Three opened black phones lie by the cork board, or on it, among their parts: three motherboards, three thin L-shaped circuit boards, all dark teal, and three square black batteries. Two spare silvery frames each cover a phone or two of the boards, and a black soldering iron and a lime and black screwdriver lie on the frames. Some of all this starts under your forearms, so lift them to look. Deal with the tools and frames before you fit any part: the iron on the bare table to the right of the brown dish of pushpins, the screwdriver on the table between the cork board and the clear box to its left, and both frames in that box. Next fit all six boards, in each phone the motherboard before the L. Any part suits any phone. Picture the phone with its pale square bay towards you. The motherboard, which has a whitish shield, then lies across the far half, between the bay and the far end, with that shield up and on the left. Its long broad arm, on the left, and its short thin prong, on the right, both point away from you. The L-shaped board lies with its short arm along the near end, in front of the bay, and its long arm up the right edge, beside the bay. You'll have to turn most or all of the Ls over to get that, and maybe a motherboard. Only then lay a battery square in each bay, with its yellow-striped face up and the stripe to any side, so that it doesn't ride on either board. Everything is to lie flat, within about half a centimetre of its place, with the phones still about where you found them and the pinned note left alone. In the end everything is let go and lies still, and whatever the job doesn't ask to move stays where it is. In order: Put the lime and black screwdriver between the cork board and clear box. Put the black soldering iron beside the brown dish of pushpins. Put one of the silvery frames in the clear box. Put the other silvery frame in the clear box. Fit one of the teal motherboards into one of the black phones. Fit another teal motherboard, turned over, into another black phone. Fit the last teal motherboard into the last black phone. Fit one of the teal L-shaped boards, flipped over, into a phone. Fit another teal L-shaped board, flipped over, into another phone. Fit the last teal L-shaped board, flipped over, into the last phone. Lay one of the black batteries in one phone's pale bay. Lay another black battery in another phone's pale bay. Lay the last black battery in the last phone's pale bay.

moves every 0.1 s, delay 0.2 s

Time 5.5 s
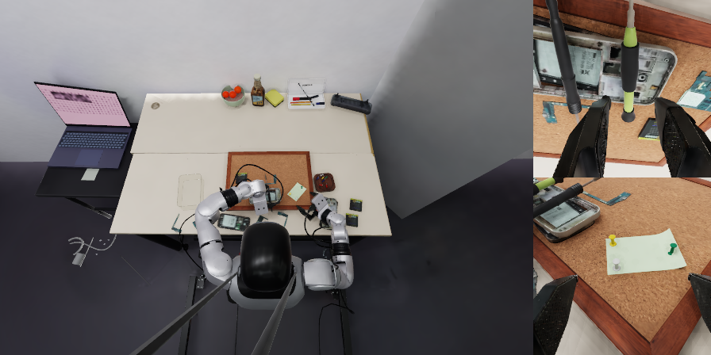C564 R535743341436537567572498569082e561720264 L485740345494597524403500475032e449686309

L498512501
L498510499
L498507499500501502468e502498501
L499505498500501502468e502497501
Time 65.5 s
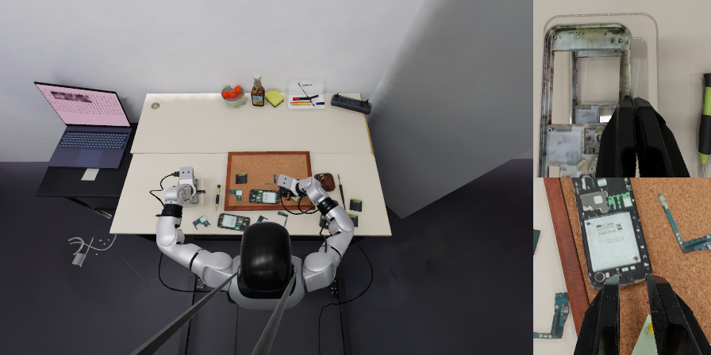C564 R510739347438576517525500597019e558697299 L417735352493585552600503509001e422686288

L497514508499498503500
L496518506
L496516504
L498514502
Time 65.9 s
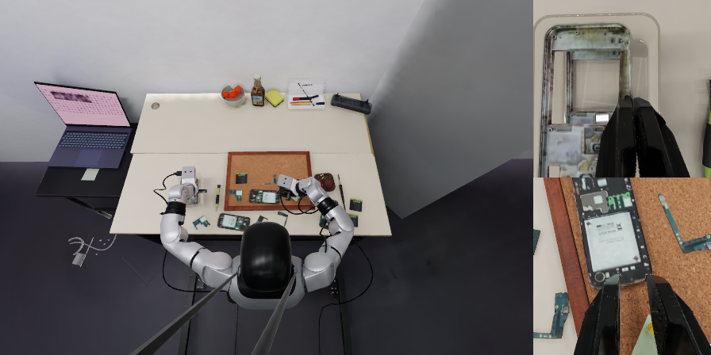C564 R510739347438576517525500597019e558697299 L417739354490586551599505511001e424687290

L499513500
L499510501
L499509501
L499509500
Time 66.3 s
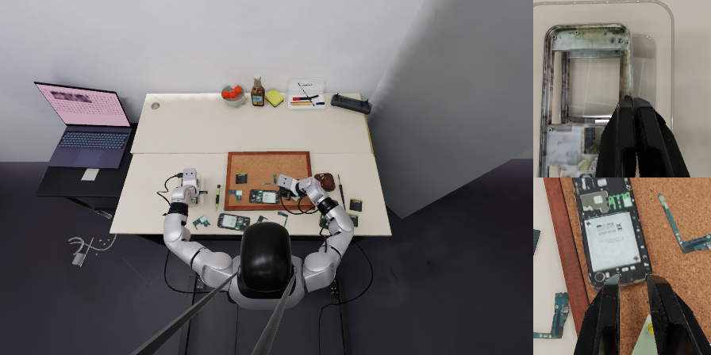C564 R510739347438576517525500597019e558697299 L416744355489585551599505512001e425690291

L499508500
L500506501
L500506500
L500504500
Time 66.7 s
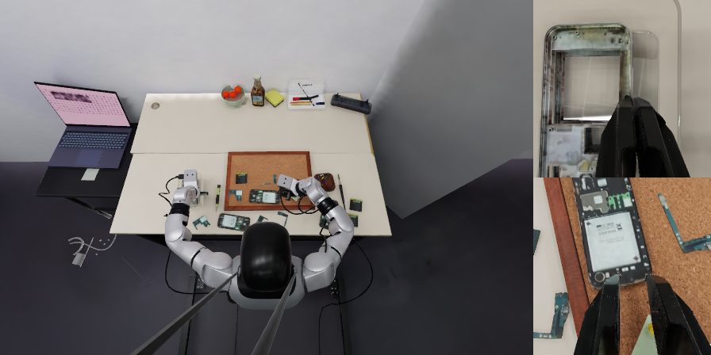C564 R510739347438576517525500597019e558697299 L416746355489585551599505512001e425691291

L500502500
hold
hold
L500501500500501501514
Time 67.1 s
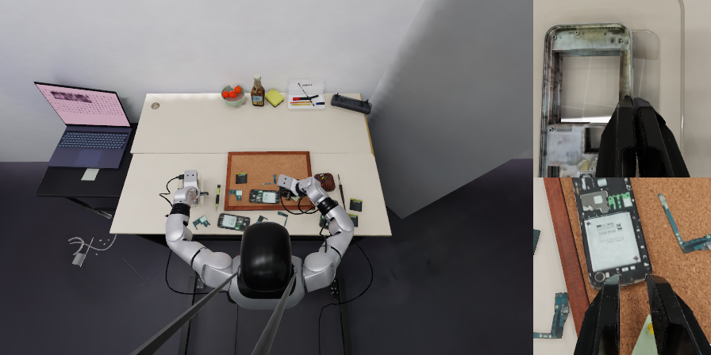C564 R510739347438576517525500597019e558697299 L416747355489585552599505512001e425692291

L500501499500501501511
L500500500500501500507
hold
hold
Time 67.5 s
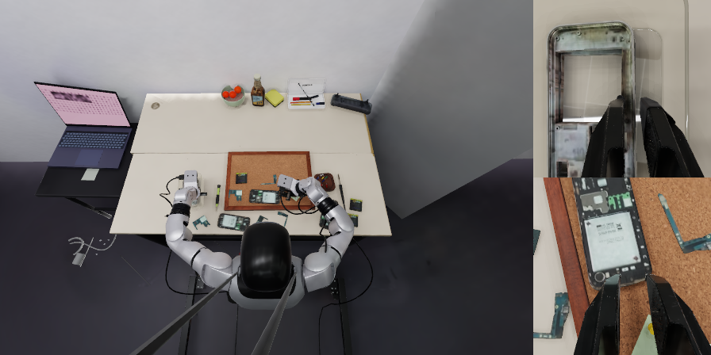C564 R510739347438576517525500597019e558697299 L416748355489585551599506511011e425692291

hold
L499494501
L499490501
L500479500
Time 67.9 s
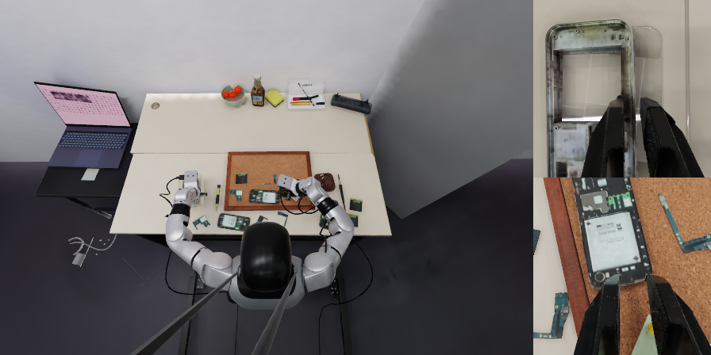C564 R510739347438576517525500597019e558697299 L416747355489585551599506511011e425691291

L502470500
L503468500
L504472500
L504483500
